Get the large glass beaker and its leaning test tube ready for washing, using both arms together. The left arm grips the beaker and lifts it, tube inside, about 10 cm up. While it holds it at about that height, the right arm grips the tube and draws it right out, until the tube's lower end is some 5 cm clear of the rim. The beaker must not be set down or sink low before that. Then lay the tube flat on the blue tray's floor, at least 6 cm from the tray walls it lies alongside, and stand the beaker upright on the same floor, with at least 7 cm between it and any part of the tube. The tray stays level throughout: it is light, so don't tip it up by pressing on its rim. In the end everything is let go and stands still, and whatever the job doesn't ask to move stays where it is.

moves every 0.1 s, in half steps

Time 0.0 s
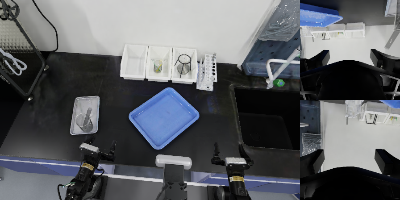C558 R593697314507512599401511505086 L455706324527523593404500528086

L492502506494496504500
L484506512486490508500
L469508521476484513500
L461504531468478515500
L453498539468474517500
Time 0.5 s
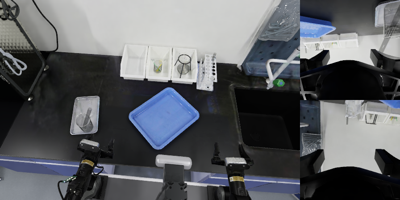C558 R593697314507512599401511505086 L450710326516538591402495519086

L451498545470472517500
L445500548473470519500
L437500552477472519500
L459492541488476516500
L451494535496476516500
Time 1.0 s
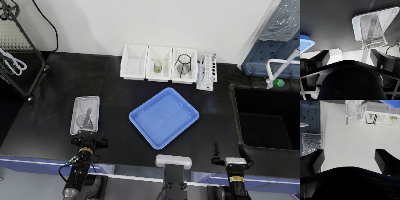C558 R593697314507512599401511505086 L438714333494556583401486503086

L441500530500472516500
L437504528500472516500
L441508520502476510500
L444510510502480504500
L446510502502484502500
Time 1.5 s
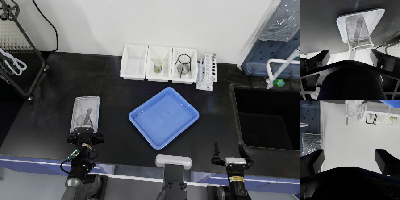C558 R593697314507512599401511505086 L429716337481554582402481490086

L450508499500488502500
L456506499502488500500
L460506499502490496500
L460506499504490496500
L466504499504490494500
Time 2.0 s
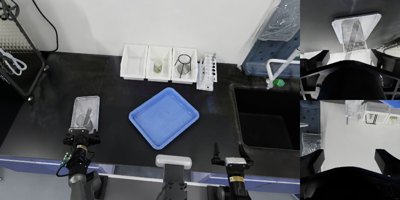C558 R593697314507512599401511505086 L425718336483553583402485489086

L468502497506492488500
L470502497509494480500
L474500495511494478500
L480498495511496480500
L482496497508494490500
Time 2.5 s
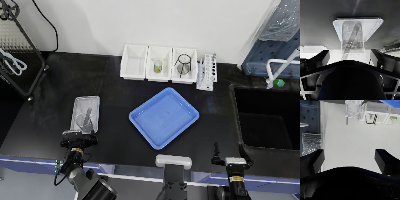C558 R593697314507512599401511505086 L423719335489550586401499488086

L482496501504494496500
L480496501502492498500
L476496501502490498500
L476496501502490500500
L478496503500490500500
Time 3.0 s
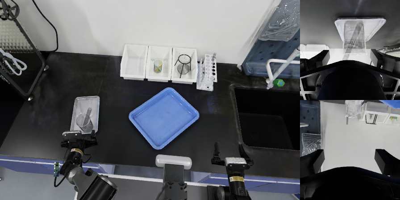C558 R593697314507512599401511505086 L424719335491549587400500490086

L478496501500490500500
L476494501500488498500
L474494501502488498500
L474494501502486498500
L474492503502488500500
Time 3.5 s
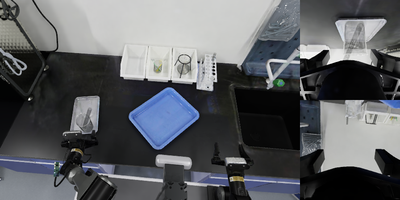C558 R593697314507512599401511505086 L424719335492550586400500491086

L474494503502488500500
L472494501502486500500
L474494501502486500500
L474494501502486498500
L474494501502486498500
L472494501502486498500
L472494503502488500500
L472494503502488500500
L474494503502488498500
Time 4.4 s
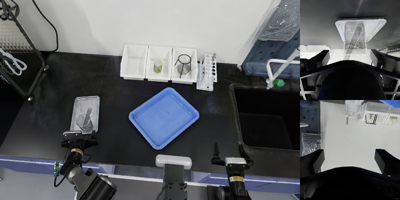C558 R593697314507512599401511505086 L424720335492550586400499491086

L474492501502486498500
L474492503502486498500
L474492503502486498500
L472492501502486500500
L472492501502486500500
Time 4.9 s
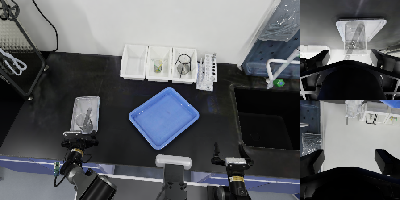C558 R593697314507512599401511505086 L424720335492550586400499491086

L472490501502486500500
R498478516502498502495 L470498511502486500500
R493458532506496504495 L465506519502488498500
R483440552510490508492 L463510525504488500500
R472420563518486510492 L465512525504488500500
R468414569522484513492 L467510525504488502500
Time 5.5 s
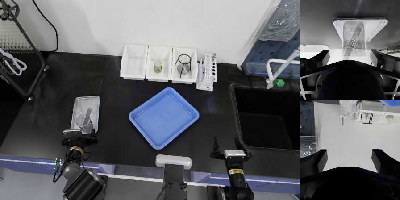C558 R590694322501513599400507500074 L423722339492549587400501491086

R452422565522478517492 L471512527506488500500
R438430558519470519492 L475512531506490500500
R443442544516470514492 L479506527508492500500
R431446534514464512492 L483506536508492502500
R419450528512460512492 L487508546510494502500
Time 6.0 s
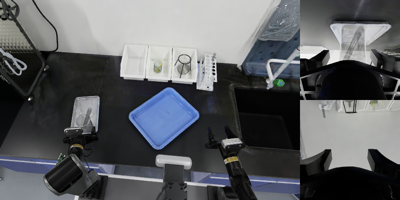C558 R580687331483508598402496483059 L422727344492549587401503489086

R431456520512466510492 L487504540508494504500
R430454514512468512492 L481502547508492504500
R422454512510464512492 L478502557508494504500
R434456508508470512492 L479498551510496504500
R428456502508468510495 L481492545510496506500
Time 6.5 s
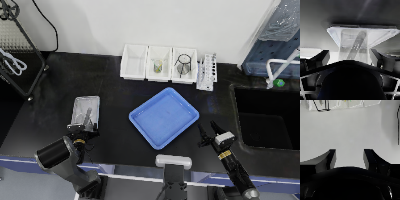C558 R566684334461505592408490462045 L421732351491549587401504487086

R420456498508466510500 L485488542510496506500
R428458498508468510500 L485484538508498506500
R424454494510468508500 L485480530508498504495
R418454490508466508500 L487478522508498504495
R418452488510468508500 L490482516508498504492
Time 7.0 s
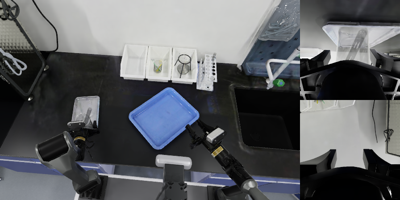C558 R550682333441505581420486442045 L420733354490548587401503487081

R418454486510470506500 L492484514506498504492
R414454486510470504500 L490482514508498504492
R412454486510472504500 L492480514508498504492
R442456492508482506500 L492480514508498504492
R442462494508486506500 L492478514508498504492
